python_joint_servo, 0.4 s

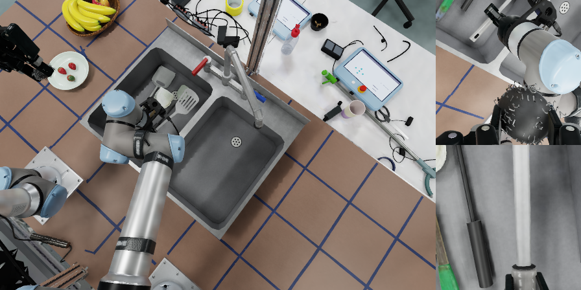R joints 124 -61 83 -112 -90 41, 477 110 128, -1 -1 -100, -11 -99 1, 20. L joints -72 -84 -69 -127 60 -19, 428 234 534, 3 -52 -85, 63 -65 42, 38. Camera 492 -229 976, 13 12 -98, 64 -77 -1
right.servo_j([2.163, -1.069, 1.457, -1.958, -1.568, 0.711])
right.gripper.move(0.020)
left.servo_j([-1.249, -1.468, -1.198, -2.223, 1.048, -0.327])
left.gripper.move(0.038)

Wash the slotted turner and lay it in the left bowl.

right.servo_j([2.162, -1.038, 1.499, -2.032, -1.568, 0.710])
right.gripper.move(0.000)
left.gripper.move(0.000)
